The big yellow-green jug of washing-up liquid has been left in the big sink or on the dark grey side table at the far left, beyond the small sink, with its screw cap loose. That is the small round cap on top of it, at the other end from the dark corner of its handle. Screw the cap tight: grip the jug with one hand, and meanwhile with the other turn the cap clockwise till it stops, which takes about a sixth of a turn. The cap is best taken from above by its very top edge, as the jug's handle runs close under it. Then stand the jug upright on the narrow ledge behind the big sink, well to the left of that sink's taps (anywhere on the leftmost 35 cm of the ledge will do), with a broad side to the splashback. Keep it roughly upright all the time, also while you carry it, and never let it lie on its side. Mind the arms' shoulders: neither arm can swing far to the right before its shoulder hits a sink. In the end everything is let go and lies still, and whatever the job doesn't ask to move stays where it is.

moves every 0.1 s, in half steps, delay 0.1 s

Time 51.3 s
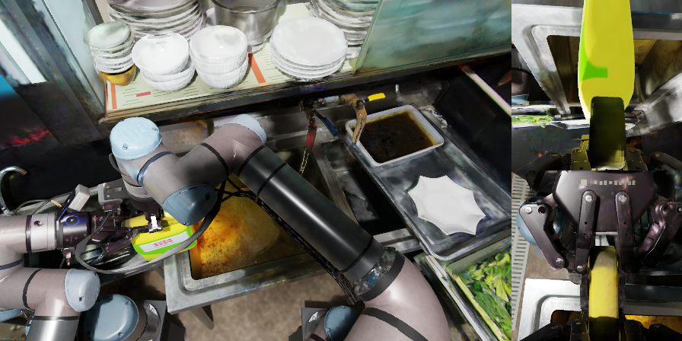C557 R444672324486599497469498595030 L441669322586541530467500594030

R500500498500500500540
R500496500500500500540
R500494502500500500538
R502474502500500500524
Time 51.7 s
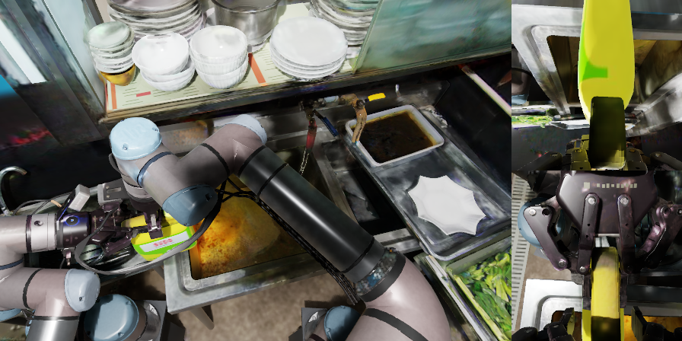C557 R444671323486599497469498595066 L441669322586541530467500594030

R502458502500500500518
R506460505502484498514
R511468507502468496500
R515478508505452494500
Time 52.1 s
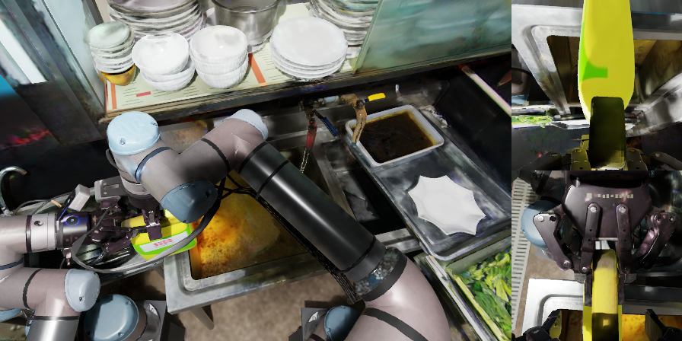C557 R444667323486599498467498594087 L441669322586541530467500594030

R519486510505442492500
R521490510507436493500
R521492510507434493500
R521492510507434493500
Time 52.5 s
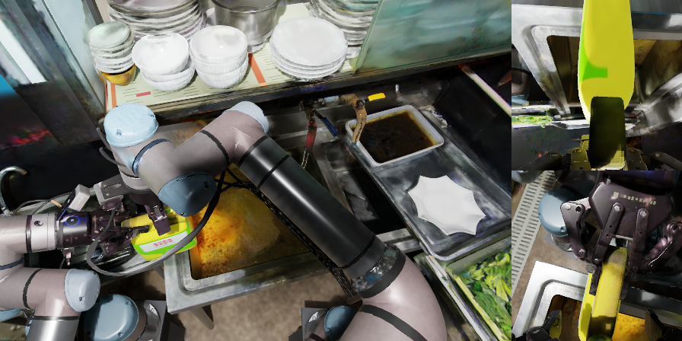C557 R446665324489599497447496585087 L441669322586541530467500594030

R521492510507434493500
R517496510505448492500
R515496510505452494500
R515496510505454494500
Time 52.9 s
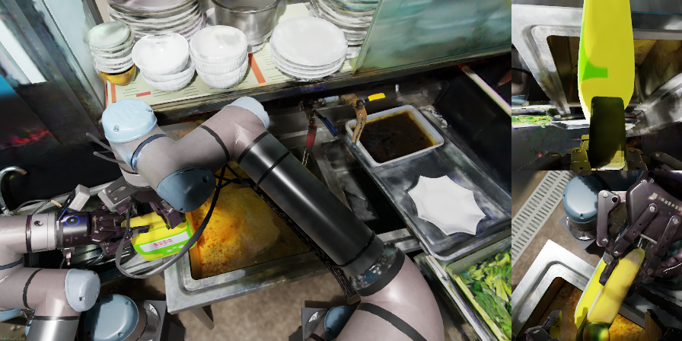C557 R449663324492600497426496568087 L441669322586541530467500594030

R513498509505458494500
R513498507505458494500
R513498507503460494500
R511498507503464494500
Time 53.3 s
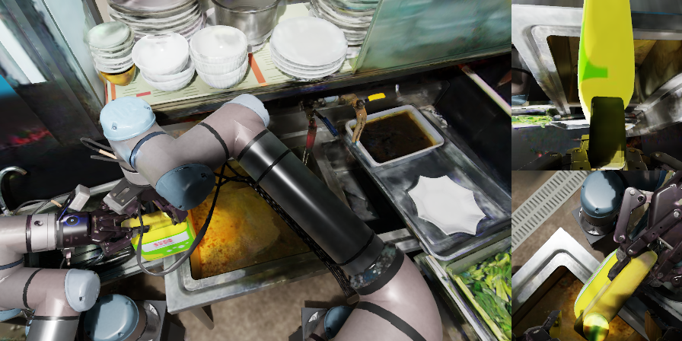C557 R450663325494600498415496553087 L441669322586541530467500594030

R511498507502466496500
R509498507502470496500
R509500507502472496500
R509500507502474496500
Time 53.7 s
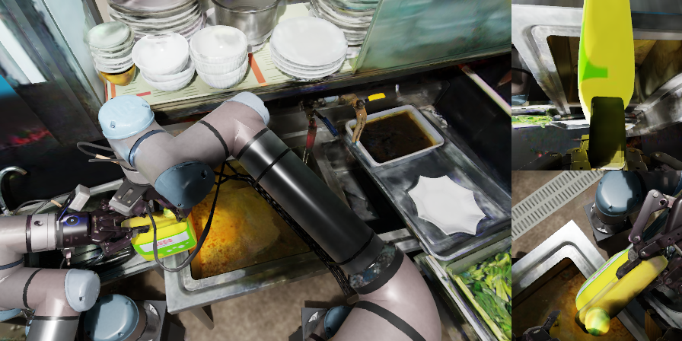C557 R452662326496600499408497540087 L441669322586541530467500594030

R507500507502474496500
R507500507502476496500
R508500505502478496500
R508500505502478498500
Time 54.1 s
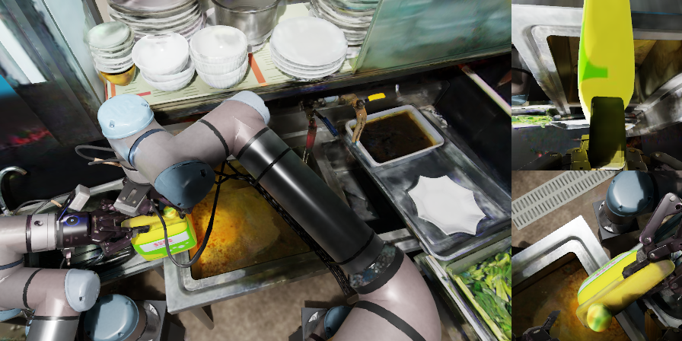C557 R453661326498600499405498530087 L441669322586541530467500594030

R508500505502478498500
R508500505502478498500
R508500505502478496500
R508500505502478496500
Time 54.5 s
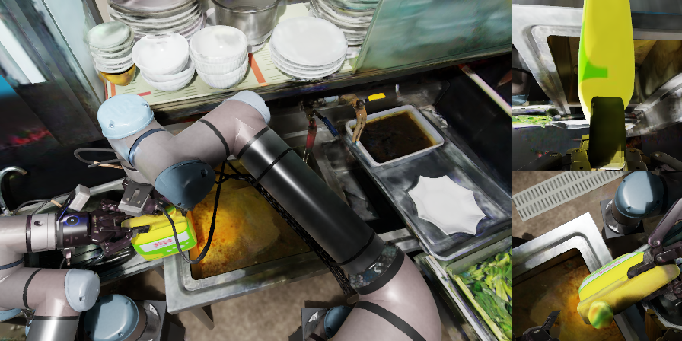C557 R453661327498600500402498521087 L441669322586541530467500594030

R508500505502478496500
R506500503502484498500
R504500502500488498500
R502500502500494498500
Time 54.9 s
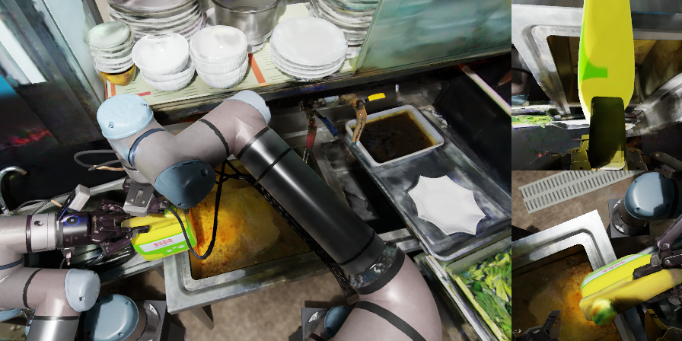C557 R454661327499600501401499513087 L441669322586541530467500594030

hold
hold
hold
hold
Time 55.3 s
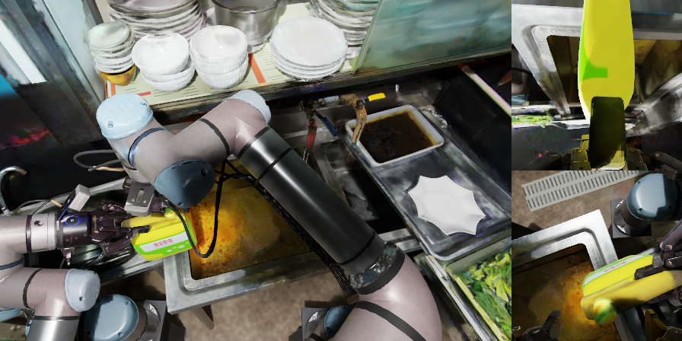C557 R454661327500600501401500510087 L441669322586541530467500594030

hold
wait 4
R500502500500500500460
R500504500500500500460
R500506500500500500460
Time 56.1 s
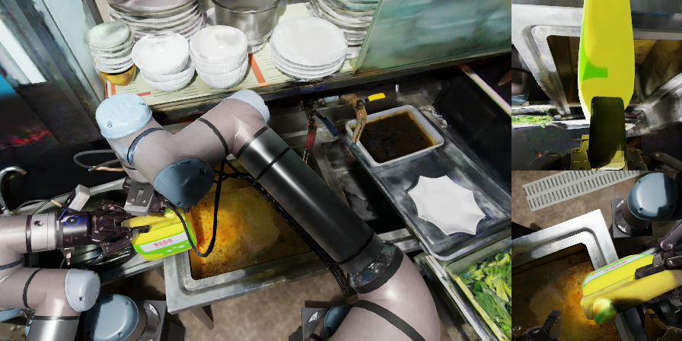C557 R454661327500600501401500511087 L441669322586541530467500594030

R500508500
R500508502500500500471
R500506502500500500485
R500506502
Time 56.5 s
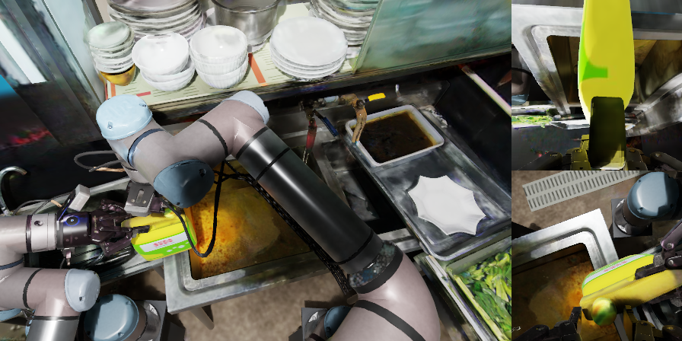C557 R454662327500600501401500511047 L441669322586541530467500595030

R500506502
R502506502
R502506502
R502508502
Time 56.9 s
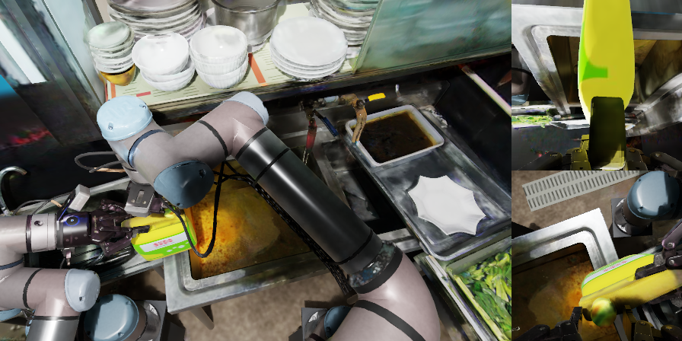C557 R454663328500600501401500511046 L441669322586541530467500595030

R502506502500500498500
R502506502
R502506502
R500506502
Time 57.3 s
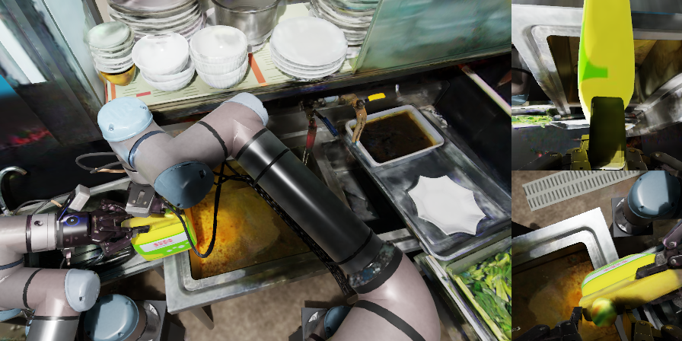C557 R454663328501600501401500511046 L441669322586541530467500595030

R500508500
R500508500
R500508500
R500508500
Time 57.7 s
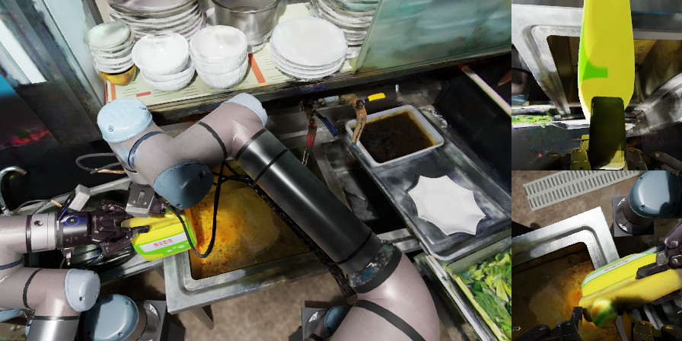C557 R454664328501600501401501511046 L441669322586541530467500595030

R500508500
R500508500
R500508500
R500500500
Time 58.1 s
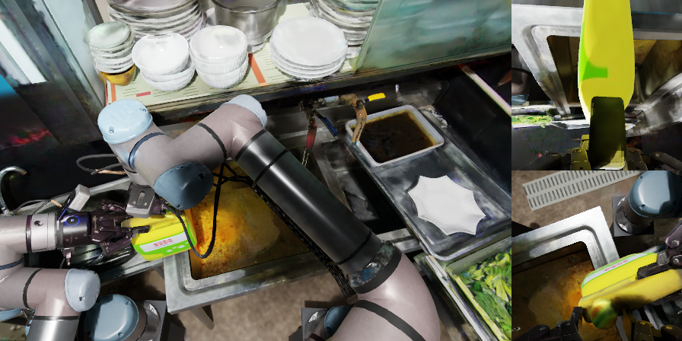C557 R454665328501600501401501511046 L441669322586541530467500595030

hold
R500498500
R502496500
R502494500
R502494500
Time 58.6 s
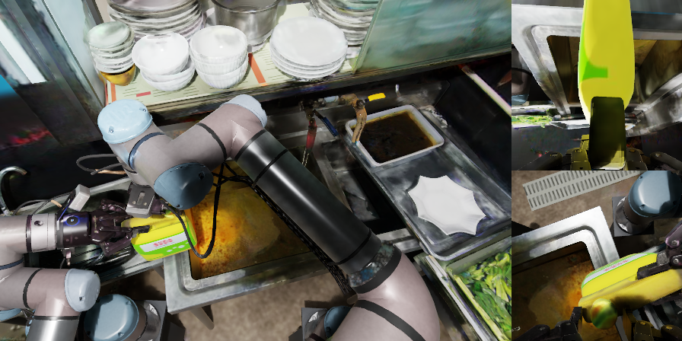C557 R454664328501600501401501511046 L441669322586541530467500595030

R500494500500516500500
R500496500502532500500
R500496500502568502500
R500498500502596502500
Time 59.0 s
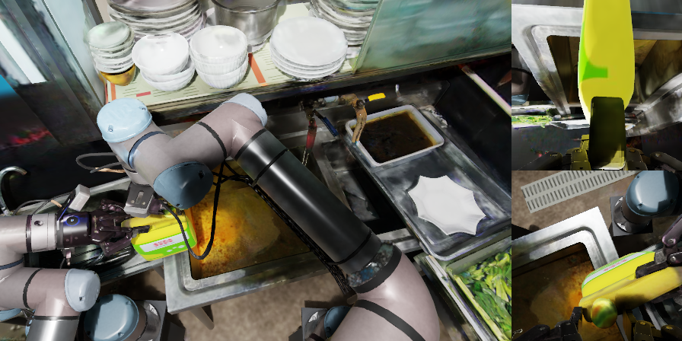C557 R454664328501600501401501516046 L441669322586541530467500595030

R500500500502594502500
R502502500502582502500
R502506500500564502500
R502504500500542500500
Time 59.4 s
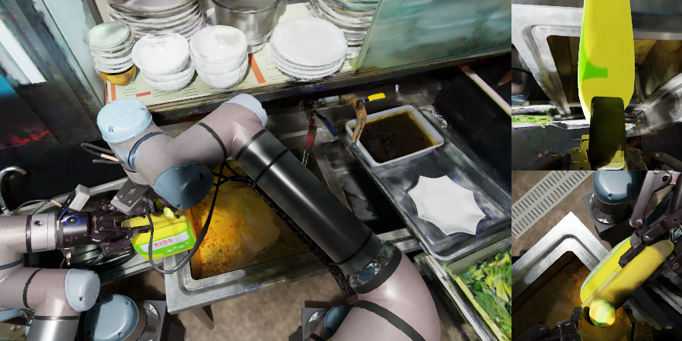C557 R454664328501600502414500551046 L441669322586541530467500595030

R502504500500526500500
R500502500500514500500
R500502500500508500500
hold
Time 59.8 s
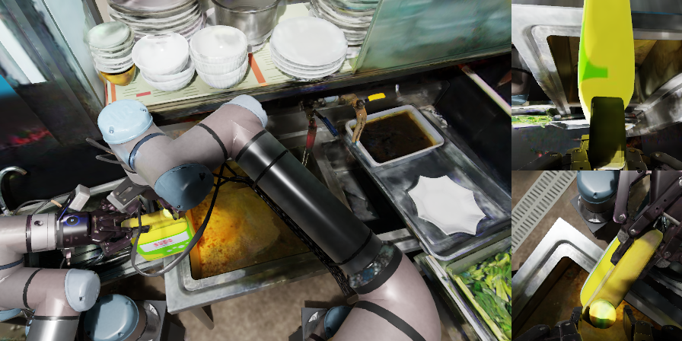C557 R454664328501600501422500562046 L441669322586541530467500595030

hold
hold
hold
R502500500500498500460
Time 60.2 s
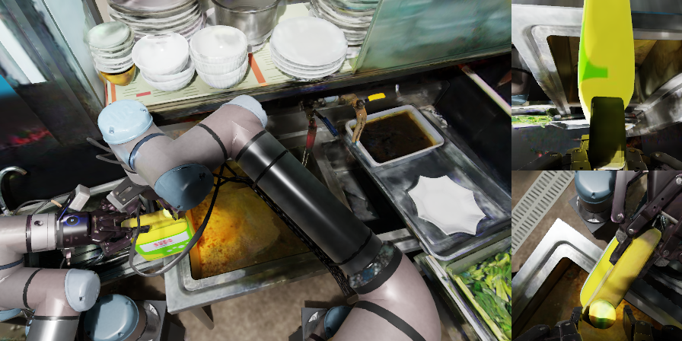C557 R454664328501600501423500564046 L441669322586541530467500595030

R502500500500498500460
R500498500500498500460
hold
R500498500500500500465
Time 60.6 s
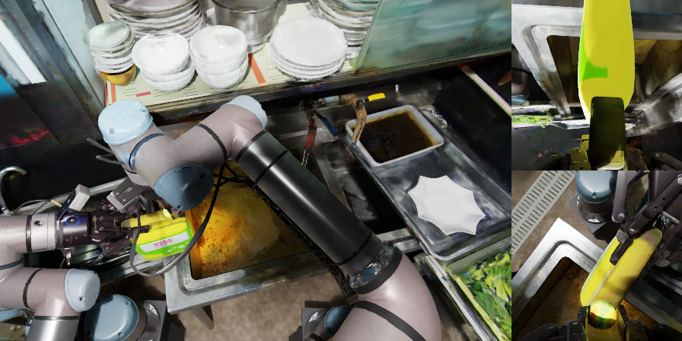C557 R454665328501600501422500563032 L441669322586541530467500595030

R500498500500500500471
R500498500500500500471
R500498500500500500471
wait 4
R500502502500520500490
R500502502500540502490
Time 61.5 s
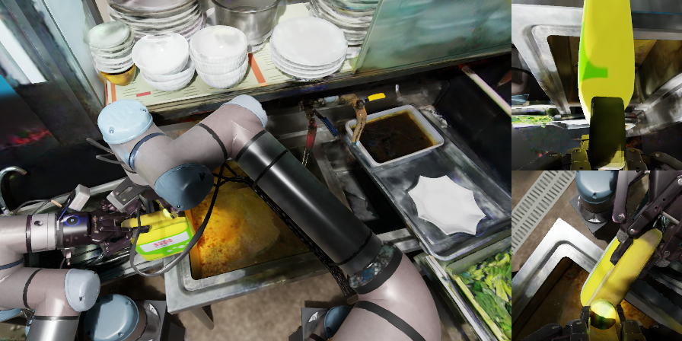C557 R454664328501600501422500563029 L441669322586541530467500595030

R500502502502568502490
R498504502502588502490
R498504502502602502490
R498502502502610502490
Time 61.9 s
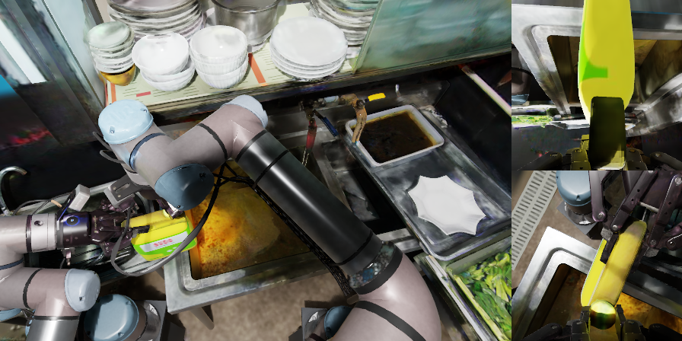C557 R454664328501600501439500580029 L441669322586541530467500595030

R498502502502606502490
R500502502502600502490
R500502500502586502490
R500502500502576502490
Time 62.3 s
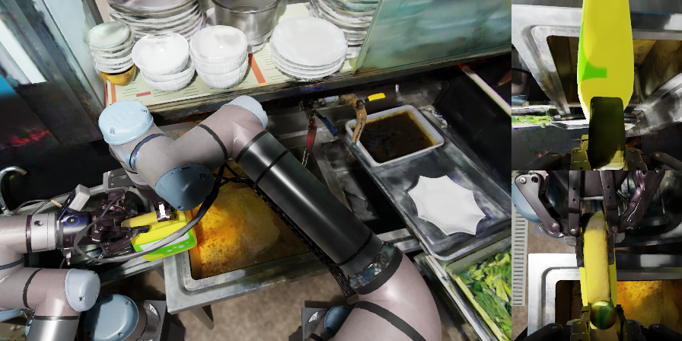C557 R454665328501600501479499598029 L441669322586541530467500594030

R500502500502562500490
R500502500500550500490
R500502502500540500490
R500502502500528500490
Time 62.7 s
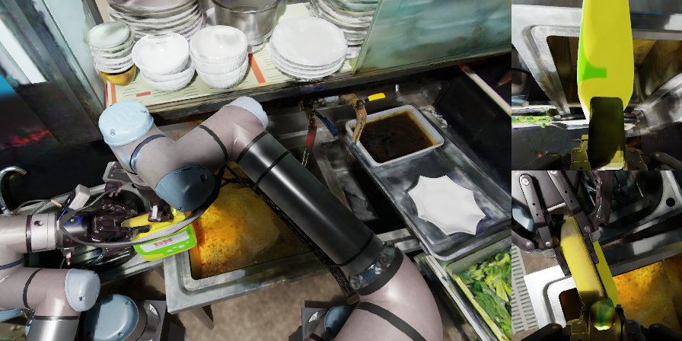C557 R454665328501600501507499600029 L441669322586541530467500594030

R500502502500518500490
R500500500500500500490
R500500500500500500490
hold
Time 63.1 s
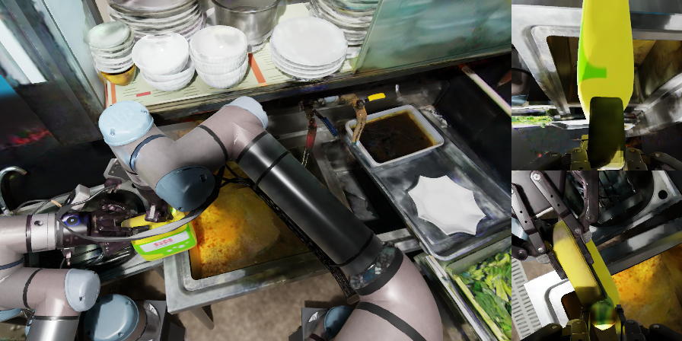C557 R454665328501600501515499599029 L441669322586541530467500594030

hold
R500500500500500500540
R500500500500500500540
R500496500500500500540
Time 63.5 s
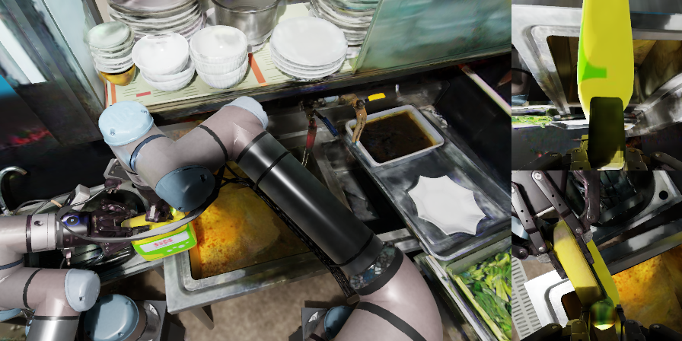C557 R454665328501600501514499599029 L441669322586541530467500594030

R500492500500500500540
R502472500500500500540
R506452503500500500539
R542426504500500500525
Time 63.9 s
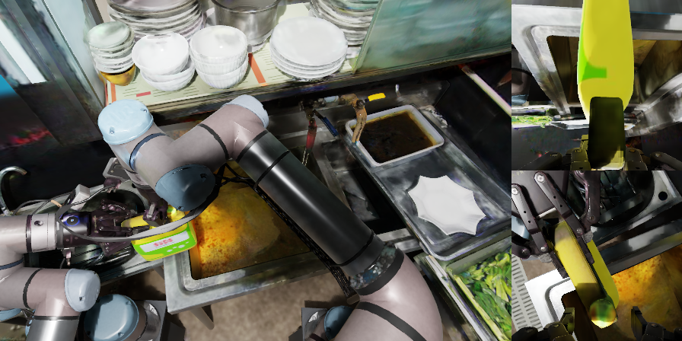C557 R454663328501600501514499599066 L441669322586541530467500594030

R578404506500500500519
R612390505500500500514
R634378503
R608406503
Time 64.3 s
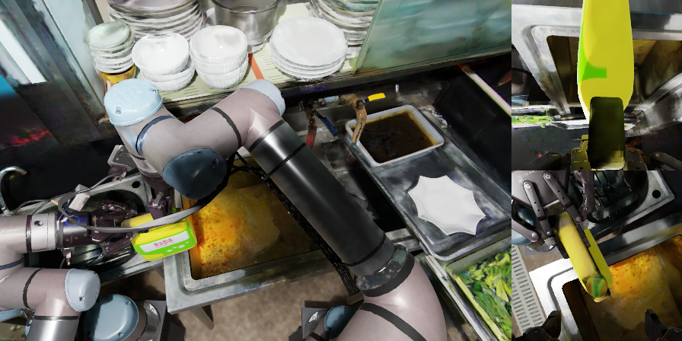C557 R462653328501600501514499599088 L441669322586541530467500594030

R602414502
R596420502
R572440501
R550458499
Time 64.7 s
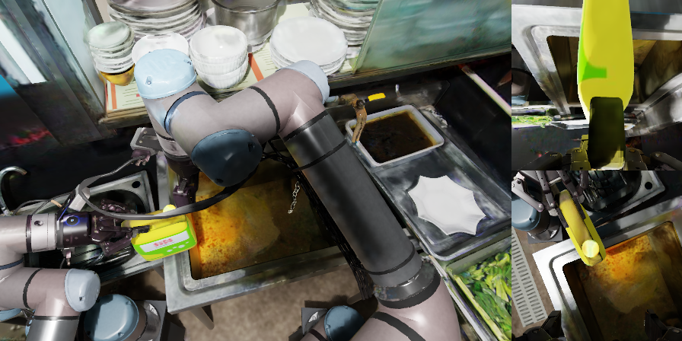C557 R475641329501600501514498599088 L441669322586541530467500594030

R528476499
R514488499
R506496499
hold
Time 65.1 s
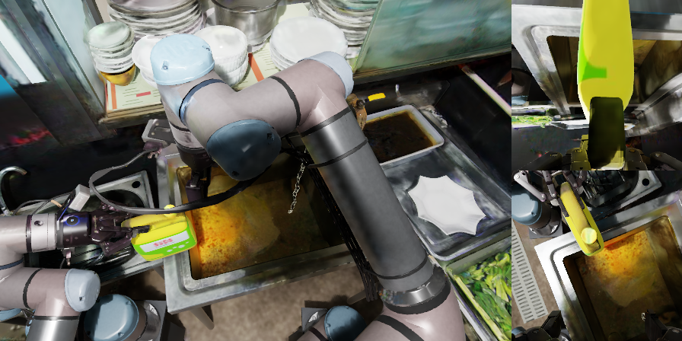C557 R480637329501600501514498599088 L441669322586541530467500594030

R496504500
R494504501
R494506501
R494506501
R496504502
R498504500
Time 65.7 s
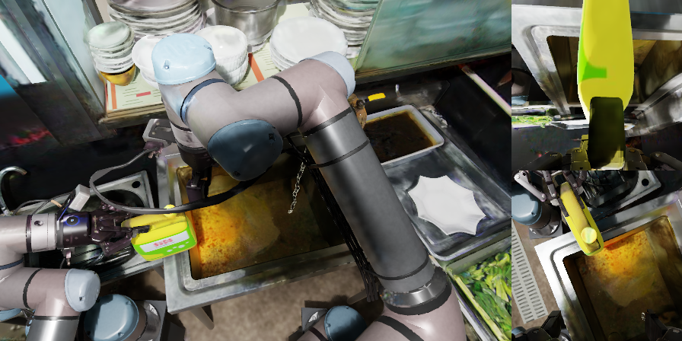C557 R480637329501600502514498599088 L441669322586541530467500594030

R498502500
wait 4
L500494500
L500490500
L500482500
L500472500
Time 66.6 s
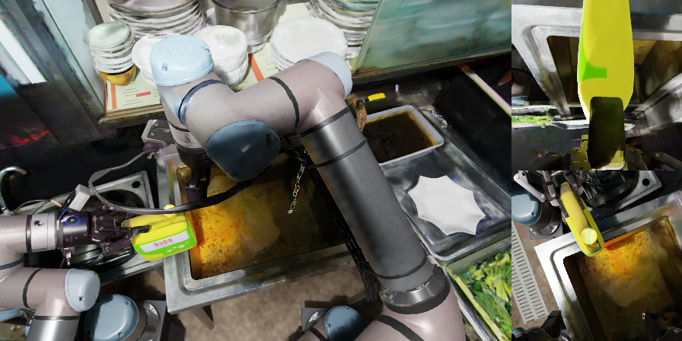C557 R480637329501600501514499599088 L441669322586541530467500594030

L500474500
L502476500
L502482500
L502486500
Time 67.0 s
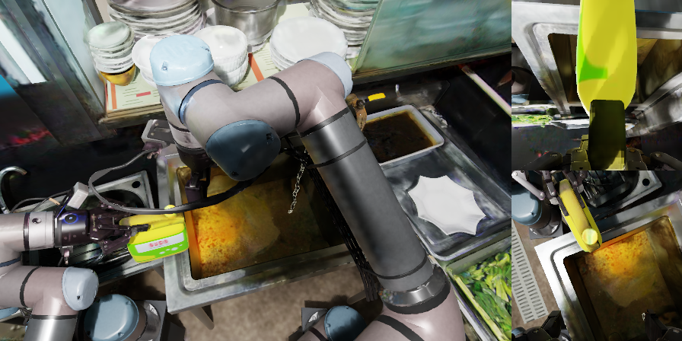C557 R480637329501600501514499599088 L441667322586541530467501594030

L502490498
L500490498
L500492498
L500492498
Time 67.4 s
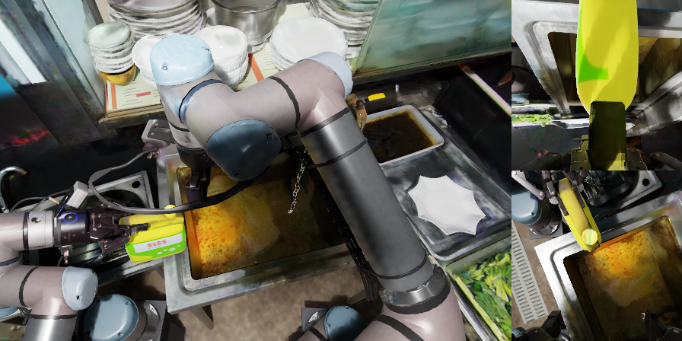C557 R480637329501600501514499599088 L441667323586541530467501594030

L500496498
hold
hold
hold
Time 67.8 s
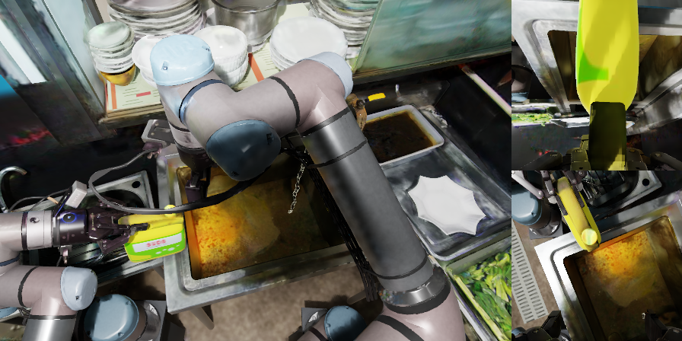C557 R480637329501600501514498599088 L441666322586541530467500595030

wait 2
R512504503 L499502510500502496490
R521508506 L498500518501504494490
R533512511 L497500528501504490490
R539516512 L495498532503506490490
R541518514 L494498536503506488490
R543518514 L494496536503506488490
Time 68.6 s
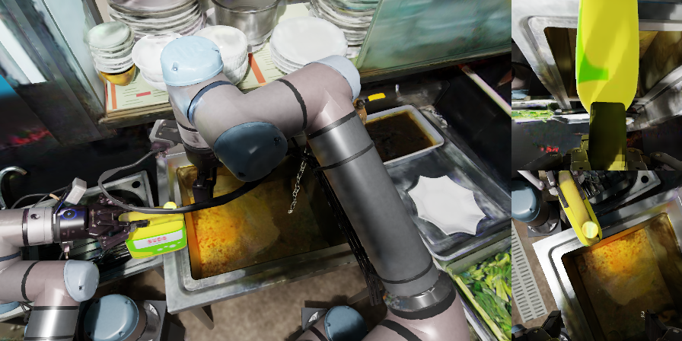C557 R483638330501600502514498599088 L441666325588538529469500595030

R543518514 L494496538503506488490
R543518514 L494496538503506488490
R533514509 L497496528503504490490
R533516509 L497496530503502492490
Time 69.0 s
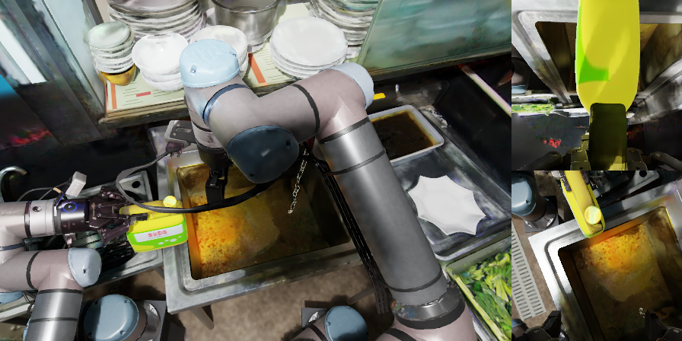C557 R488640332501600502514498599088 L440665329590533527471500596030

R535516510 L499496532503502494490
R539516512 L498498536501502494490
R541518512 L498500538501502494490
R543518512 L500500540501502494490
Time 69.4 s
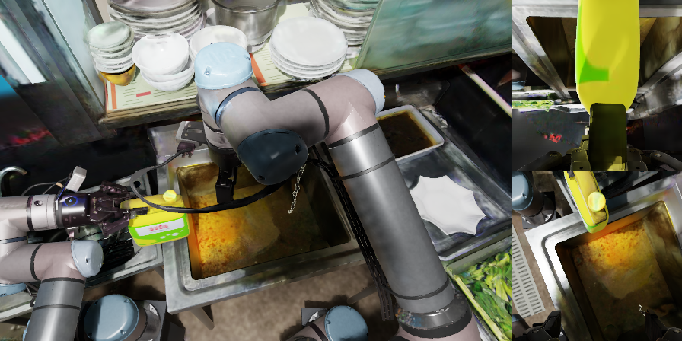C557 R493642333501600502514498599088 L440665333592530526472500596030

R543518514 L500498540503502494490
R543520514 L500498540503502494490
R543520514 L500498540503502494490
R533516509 L499498532
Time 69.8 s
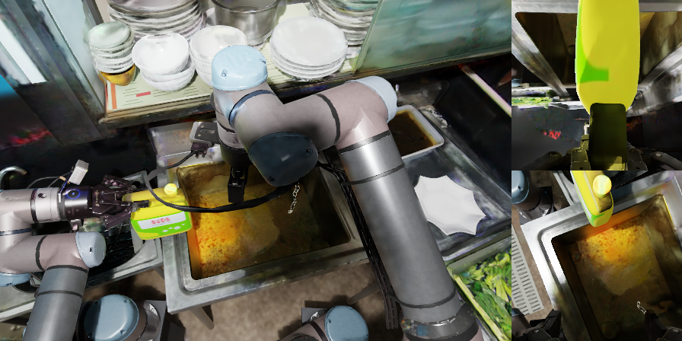C557 R498644335501600502514498599088 L440665338592528526473500596030

R533514509 L501498532
R533514509 L501498532
R537516512 L502498536
R541518512 L502498538
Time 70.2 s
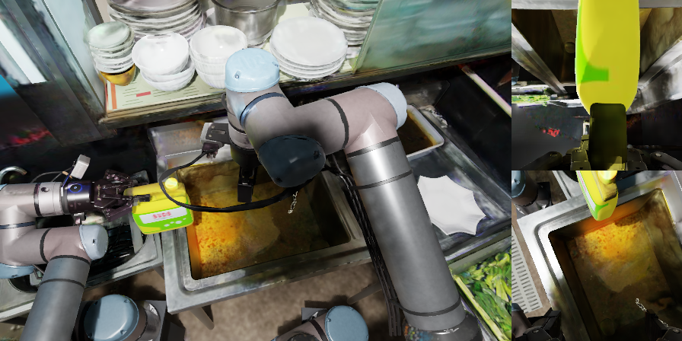C557 R502646336501600502514498599088 L440665342593526526473500596030

R543518514 L504498541
R543520514 L504500541500502500490
R543520514 L504500543
R543518514 L504500541
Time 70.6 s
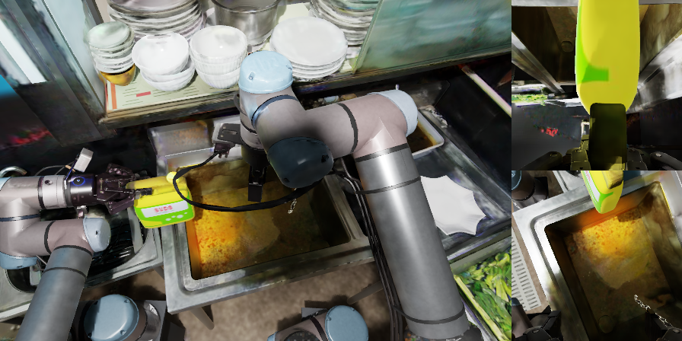C557 R507648338501600502514498599088 L440665346593526525474500596030

R533514509 L503500532
R531514509 L503500530
R529514509 L503500528
R529514509 L503498528
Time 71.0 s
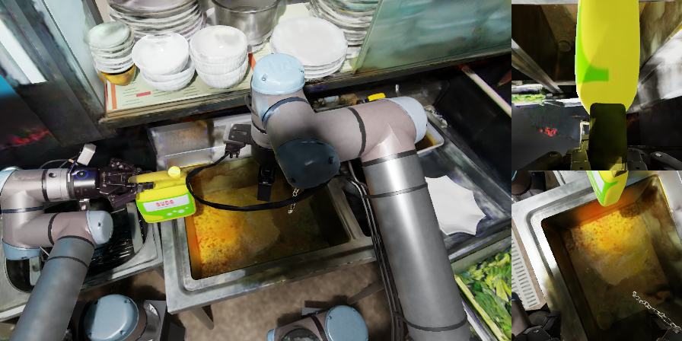C557 R512650339501600502514498599088 L441665350593526525474500597030

R529512509 L503498528500502500490
R527512509 L503498526
R525512509 L504498524
R521510506 L504498522
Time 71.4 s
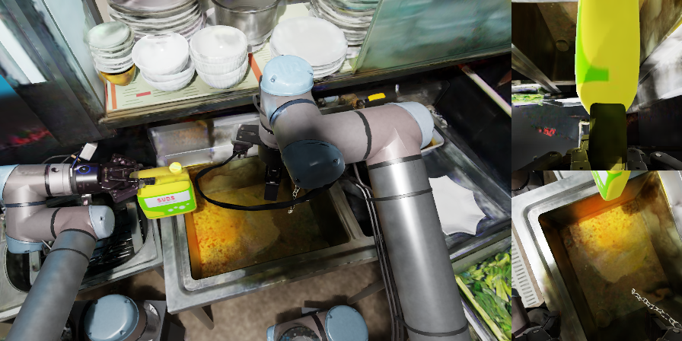C557 R515651340501600502514498599088 L441665354593526525474500597030

R520510506 L504498519
R518508506 L502498518
R516508506 L502500516500502500490
R514508505 L503500514
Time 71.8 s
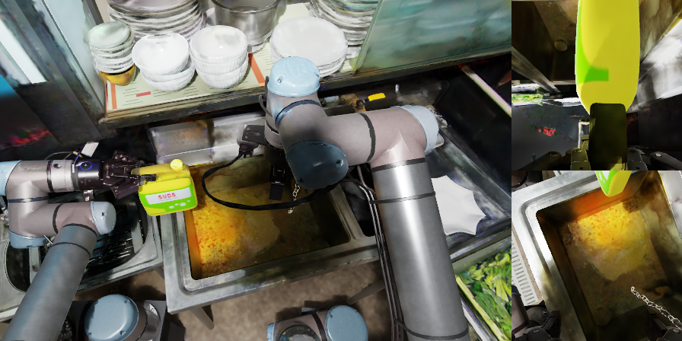C557 R518652341501600502514498599088 L441665356593526524475500597030

R514506503 L503500514
R512506503 L503500512
R512506503 L503498510
R510506503 L503498510
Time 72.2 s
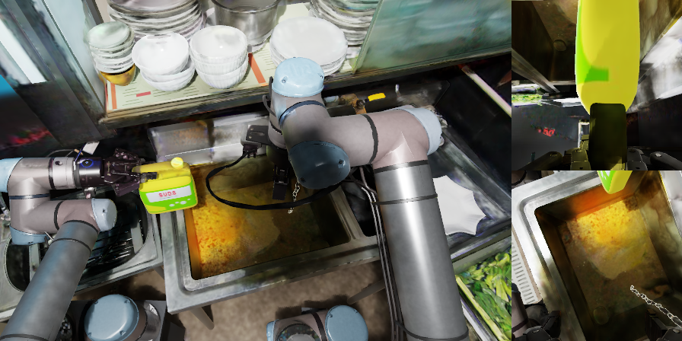C557 R520653341501600502514498599088 L441665358594526524475500597030

R508506503 L503498508
R508504503 L501498508
R508504503 L501498508
R508504503 L501498508
